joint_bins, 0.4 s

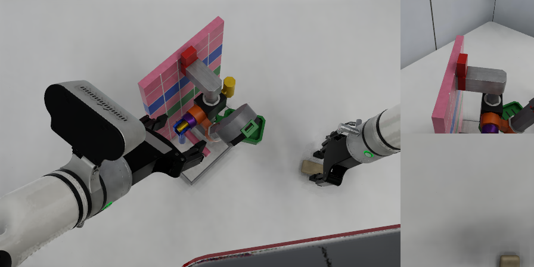R joints 39 85 -156 -71 75 38 152, 310 -190 26, 10 23 -97, -92 38 0, 37. L joints -6 -107 112 122 -39 -63 10, 326 49 233, 48 -57 -67, -72 -69 7, 58. Camera 100 55 831, 35 -6 -93, -16 -99 0

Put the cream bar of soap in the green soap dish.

128 132 128 134 129 127 125 155 128 128 128 128 128 128 128 243
